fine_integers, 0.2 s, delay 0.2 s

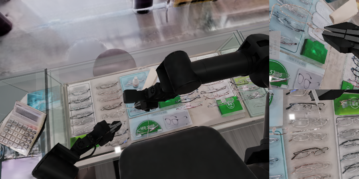R 291 -4 62, 4 42 -91, 100 -10 0, 3. L 229 105 31, 31 -72 -62, -92 -40 0, 0. Camera 162 43 732, 30 -7 -95, -23 -97 0
29066,-372,6216,-20856,-18905,-4579,265,22857,10493,3091,20605,-13521,9893,0

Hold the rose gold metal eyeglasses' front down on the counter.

29057,-388,6195,-20872,-18902,-4555,0,23527,7954,3221,20544,-13523,9989,0
